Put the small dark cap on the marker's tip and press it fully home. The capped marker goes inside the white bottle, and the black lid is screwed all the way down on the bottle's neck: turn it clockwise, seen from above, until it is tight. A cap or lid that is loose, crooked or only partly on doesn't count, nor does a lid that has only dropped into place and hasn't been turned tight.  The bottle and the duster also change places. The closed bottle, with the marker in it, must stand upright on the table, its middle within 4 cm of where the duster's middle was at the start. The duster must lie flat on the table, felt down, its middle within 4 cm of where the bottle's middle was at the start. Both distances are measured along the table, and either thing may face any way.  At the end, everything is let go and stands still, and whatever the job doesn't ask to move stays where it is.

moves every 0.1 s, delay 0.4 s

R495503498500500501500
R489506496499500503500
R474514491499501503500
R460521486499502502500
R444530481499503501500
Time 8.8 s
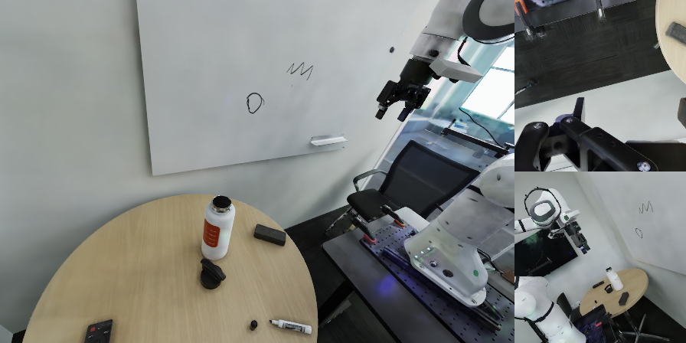C533 R611542402501600505404503473087e691476310

R434536478499504500500
R427540476499504500500
R425541476498504500500
R423539476497504501500
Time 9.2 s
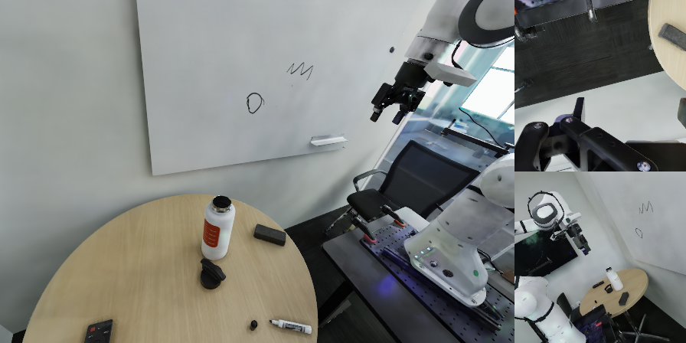C533 R603546398500600505404501473087e689475312

R421537476497505501500
R419536476496505501500
R418537476496505501500
R418537478496505500500
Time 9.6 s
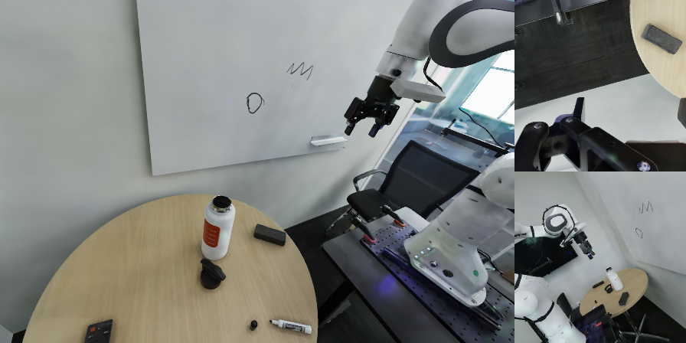C533 R584559391500600506403502475087e680470320

R419538481497505500500
R418538481497504500500
R417539481496504500500
R415539479495505501500
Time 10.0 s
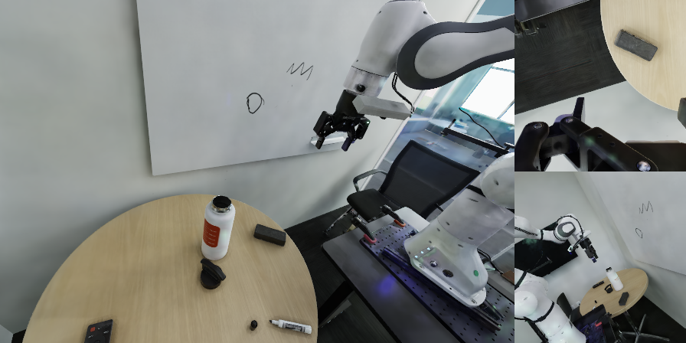C533 R563570382500600505402501478087e667465333

R414540479495505501500
R413541477495505501500
R413543475495505501500
R414544476495505500500
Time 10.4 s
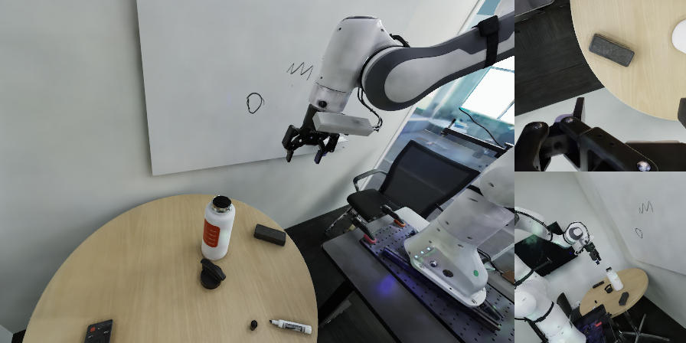C533 R543581375501600506402502480087e650466352

R416544477496506499500
R424540481498505498500
R432536485499505497500
R447526491500504497500
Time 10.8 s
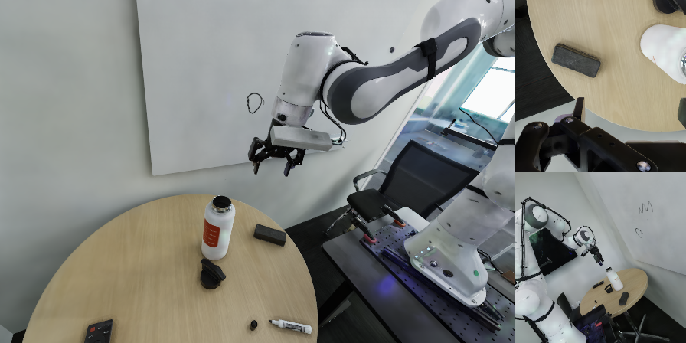C533 R521592367499600502402499483087e631476369

R459518497501504498500
R474508503502503498500
R485502506502503498500
R492498507502502498500
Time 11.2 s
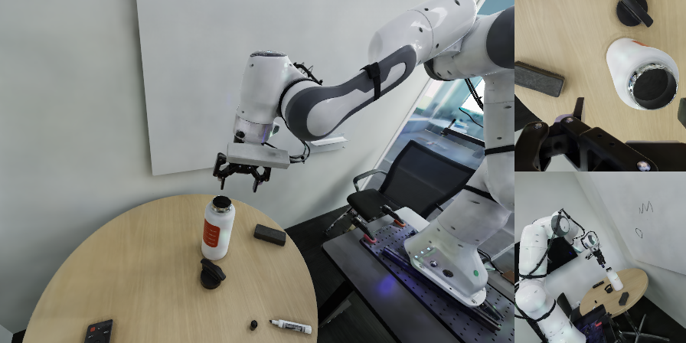C533 R502604359499600499401499485087e615490375

R496496507503502498500
R498497507503502498500
R499497506503502499500
R498498504
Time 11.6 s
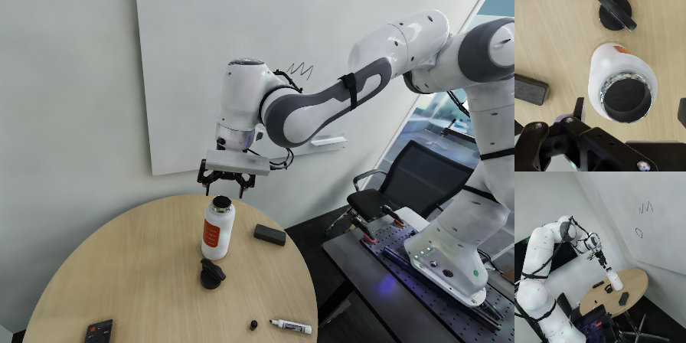C533 R496607358499600498401499487087e608497374

R499499503
hold
hold
hold
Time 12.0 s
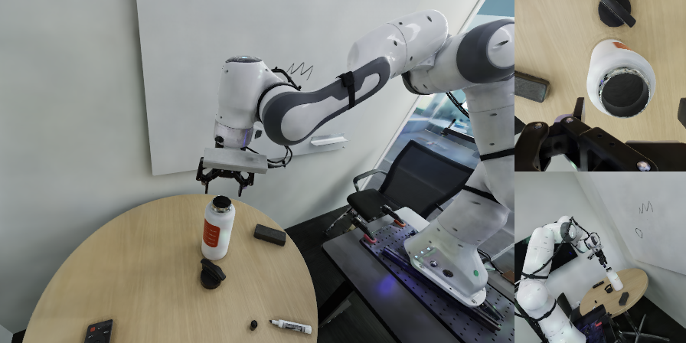C533 R496606359500600499401500488087e608498374

hold
hold
hold
R500504500
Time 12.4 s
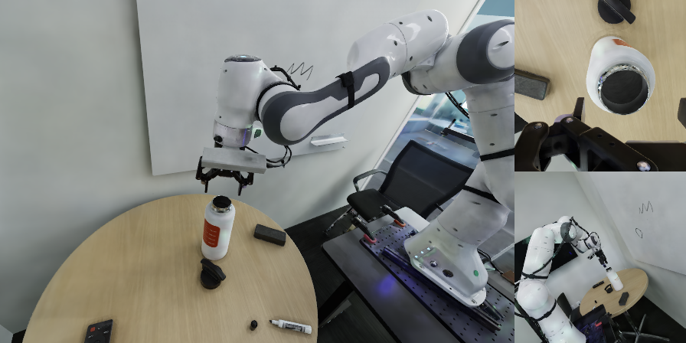C533 R496606360500600500401500489087e607498374

R500507500
R500514500
R500517500
R499518499
R497516499
R496514499
R495512499
R494511499
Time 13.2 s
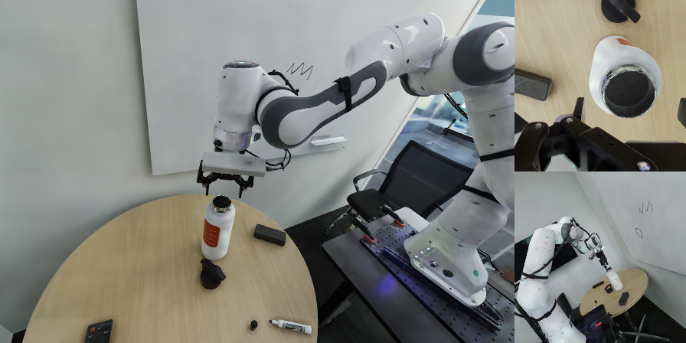C533 R497610360502600501401502489087e607499374

R494509498
R494508498
R494507498
R494505498
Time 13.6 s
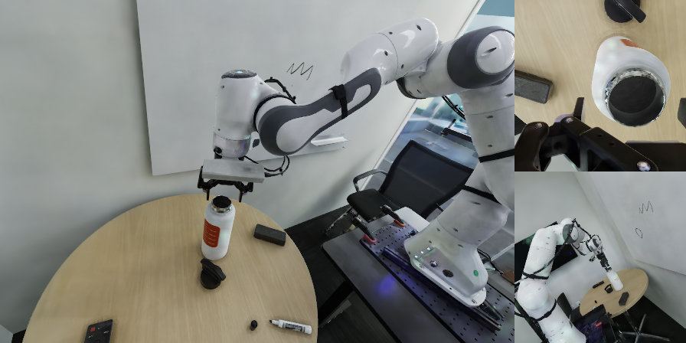C533 R498613361503600501401503489087e606501374

R494503499
R494502499
R494501499
R496501499
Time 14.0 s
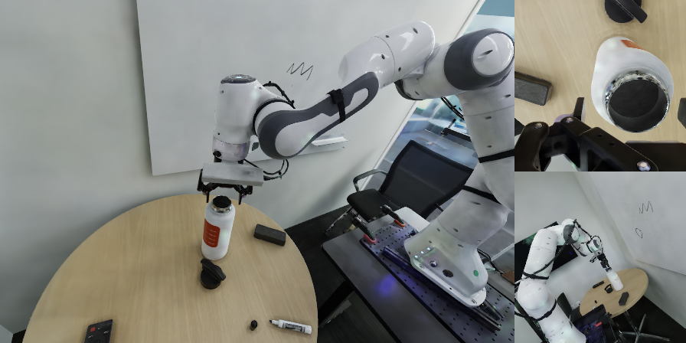C533 R498615360503600501401503488087e605502374

R499501499
hold
hold
R502500500
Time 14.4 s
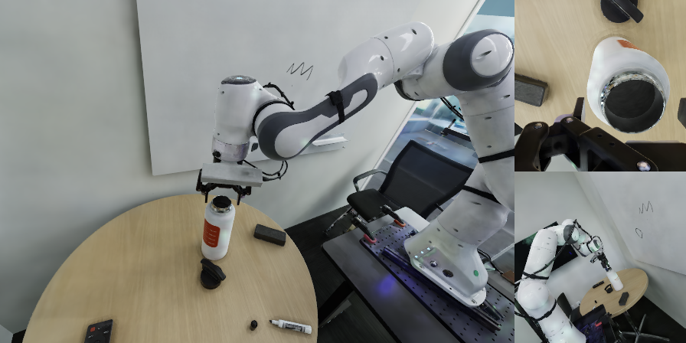C533 R496616360501600500401501489087e605502375

R503500500
R502500500
R502499500
R502499501
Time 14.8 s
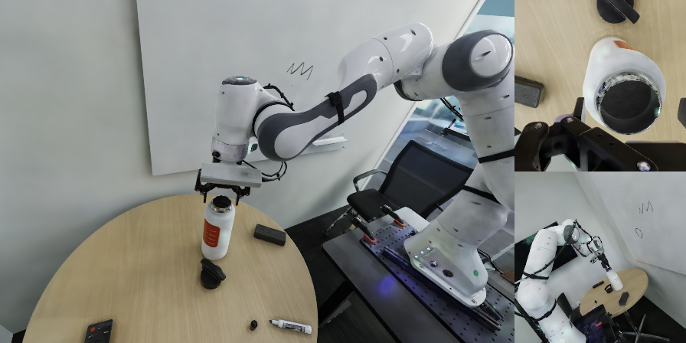C533 R496616360500600500401500489087e605502375

R501498501
R501498501
R501498501
R501498501
R501498501
R501498501
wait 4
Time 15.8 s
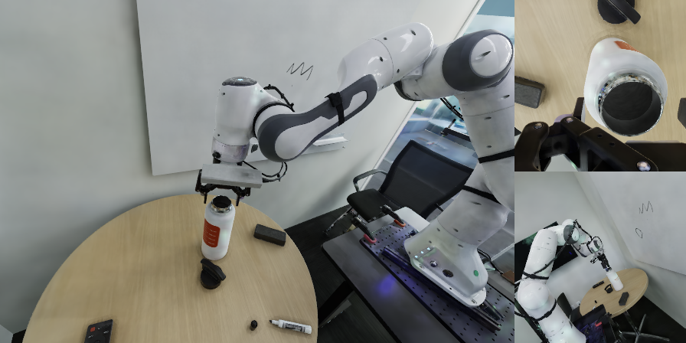C533 R496616360500600500401500488087e605502375

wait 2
R500500500499500499460
R500500500499500499460
R500500500499500499460
R500500499499499499460
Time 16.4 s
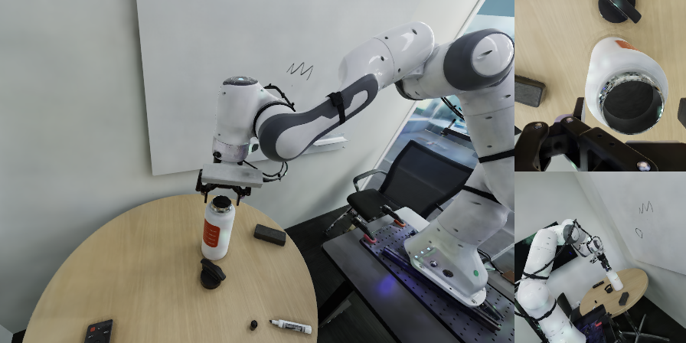C533 R496616360500600500401500488087e605502374

R500500498499499499460
R500500498499499499460
R500500498499499499460
R500500498499499499460
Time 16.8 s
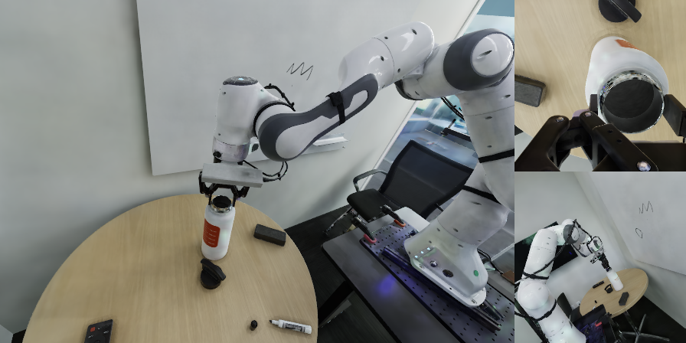C533 R496616360500600500401500489063e605502375

hold
hold
hold
hold
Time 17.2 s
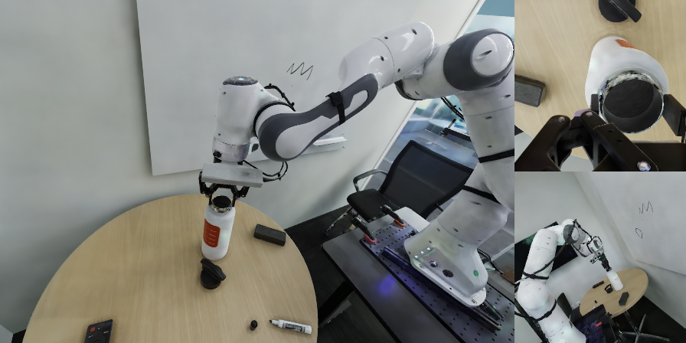C533 R496616360500600500401500488063e605502375

R500496498
R499493499
R501484498
R502475499
R513469496500498502490
R526466495501496502490
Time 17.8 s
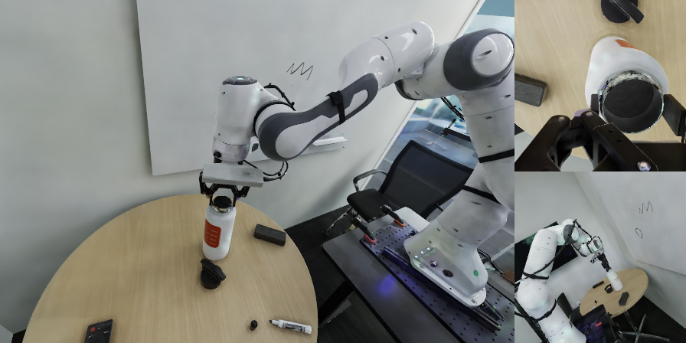C533 R497616360501600500401501488063e605501375

R548471491502494502490
R566478488502492501490
R579485486502491502490
R585489485502490503490
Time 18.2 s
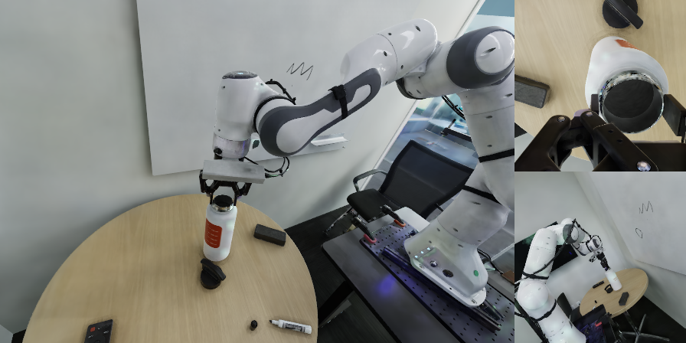C533 R498611358501600498401501486063e608498375

R588492487503490504490
R589492488503490504490
R583494491504491505490
R576495494504492505490
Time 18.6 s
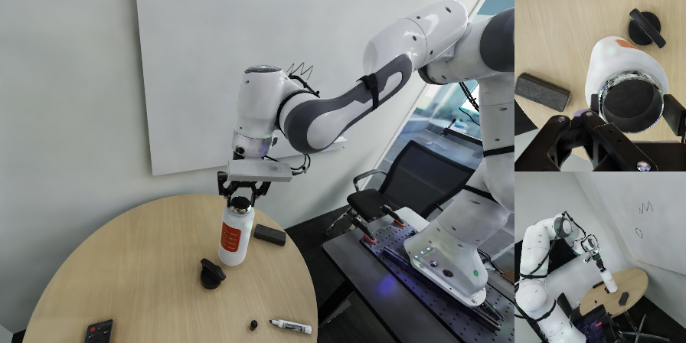C533 R515607352504600497403503477063e617487373

R559500500505494505490
R544505504505496505490
R525509508505498506490
R511512508503500506490
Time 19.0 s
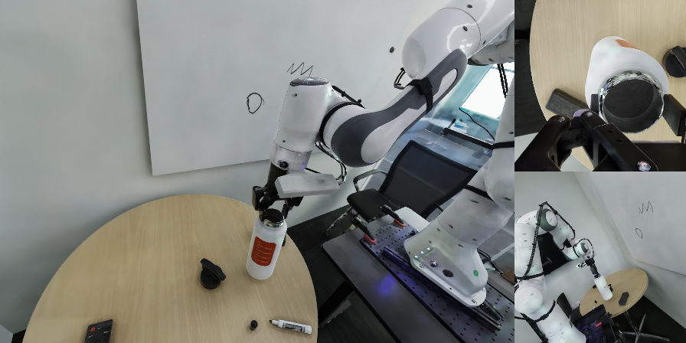C533 R538607345505600496406503466063e630476368

R502512508502500506490
R497511509502501506490
R494510509502501506490
R493510506502501505490
